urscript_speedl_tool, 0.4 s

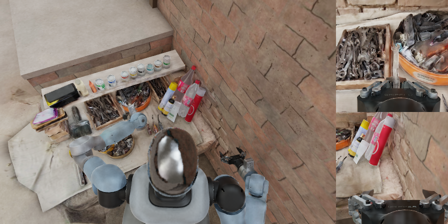R 376 1139 419, -17 59 79, 97 -3 23, 104. L -279 1289 738, -44 71 55, 86 15 49, 13. Camera 1375, 2 86 51, 100 -2 0

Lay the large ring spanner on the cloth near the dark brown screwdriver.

speedl(in_tool([0.000, 0.000, 0.000, 0.00, 0.00, 0.00]), a=5) # right
rq_move(0) # right
speedl(in_tool([-0.174, 0.081, -0.035, -0.02, 0.05, 0.26]), a=5) # left
rq_move(255) # left
